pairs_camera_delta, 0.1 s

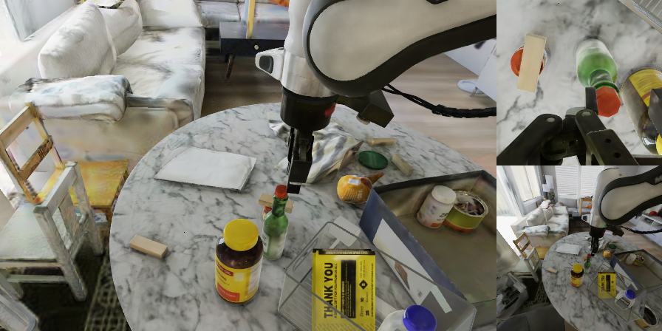R 77 22 552, -6 79 61, -11 60 -79, 43. Camera 569, 6 -78 -62

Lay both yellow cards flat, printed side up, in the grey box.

position x=+35 y=+27 z=-17 rotation rx=-1.6 ry=-2.8 rz=-2.4 grip=-2
